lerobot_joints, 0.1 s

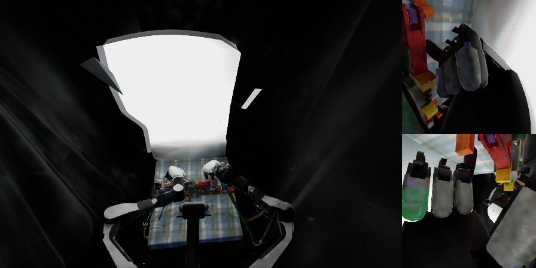R joints -11 -72 78 -8 -20 -48, 496 -80 94, -37 57 -74, -91 -37 17, 63, tips 50 122 68, 60 34 75, 27 85 -6, 44 78 -15, 57 75 -29. L joints 14 -83 64 73 66 0, 491 133 88, 0 -9 -100, 100 4 0, 18, tips 38 -94 71, 42 -53 76, 19 -77 4, 34 -75 -9, 48 -74 -22. Camera -47 -45 1183, 64 0 -77, -3 -100 -3
{"right_j1.pos": -11.1, "right_j2.pos": -71.7, "right_j3.pos": 77.5, "right_j4.pos": -8.4, "right_j5.pos": -20.1, "right_j6.pos": -48.5, "right_grip.pos": 67, "right_thumb_x.pos": 50.5, "right_thumb_y.pos": 121.9, "right_thumb_z.pos": 67.6, "right_index_x.pos": 59.7, "right_index_y.pos": 34.3, "right_index_z.pos": 74.6, "right_middle_x.pos": 27.3, "right_middle_y.pos": 84.9, "right_middle_z.pos": -5.9, "right_ring_x.pos": 44.1, "right_ring_y.pos": 78.3, "right_ring_z.pos": -15.1, "right_little_x.pos": 57.3, "right_little_y.pos": 75.4, "right_little_z.pos": -29.1, "left_j1.pos": 14.5, "left_j2.pos": -83.0, "left_j3.pos": 63.6, "left_j4.pos": 72.9, "left_j5.pos": 66.1, "left_j6.pos": -0.4, "left_grip.pos": 19, "left_thumb_x.pos": 38.1, "left_thumb_y.pos": -94.2, "left_thumb_z.pos": 70.8, "left_index_x.pos": 41.6, "left_index_y.pos": -52.8, "left_index_z.pos": 76.3, "left_middle_x.pos": 19.3, "left_middle_y.pos": -76.6, "left_middle_z.pos": 3.8, "left_ring_x.pos": 34.3, "left_ring_y.pos": -75.4, "left_ring_z.pos": -8.6, "left_little_x.pos": 48.1, "left_little_y.pos": -74.3, "left_little_z.pos": -22.3}

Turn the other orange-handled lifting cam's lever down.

{"right_j1.pos": -11.4, "right_j2.pos": -70.9, "right_j3.pos": 77.3, "right_j4.pos": -7.1, "right_j5.pos": -20.0, "right_j6.pos": -50.1, "right_grip.pos": 63, "right_thumb_x.pos": 50.5, "right_thumb_y.pos": 121.8, "right_thumb_z.pos": 67.6, "right_index_x.pos": 59.7, "right_index_y.pos": 34.3, "right_index_z.pos": 74.6, "right_middle_x.pos": 27.3, "right_middle_y.pos": 84.9, "right_middle_z.pos": -6.0, "right_ring_x.pos": 44.1, "right_ring_y.pos": 78.3, "right_ring_z.pos": -15.1, "right_little_x.pos": 57.2, "right_little_y.pos": 75.4, "right_little_z.pos": -29.1, "left_j1.pos": 14.5, "left_j2.pos": -83.0, "left_j3.pos": 63.6, "left_j4.pos": 72.9, "left_j5.pos": 66.1, "left_j6.pos": -0.4, "left_grip.pos": 7, "left_thumb_x.pos": 38.1, "left_thumb_y.pos": -94.5, "left_thumb_z.pos": 70.8, "left_index_x.pos": 41.6, "left_index_y.pos": -52.6, "left_index_z.pos": 76.4, "left_middle_x.pos": 19.3, "left_middle_y.pos": -76.6, "left_middle_z.pos": 3.7, "left_ring_x.pos": 34.3, "left_ring_y.pos": -75.4, "left_ring_z.pos": -8.7, "left_little_x.pos": 48.1, "left_little_y.pos": -74.3, "left_little_z.pos": -22.3}
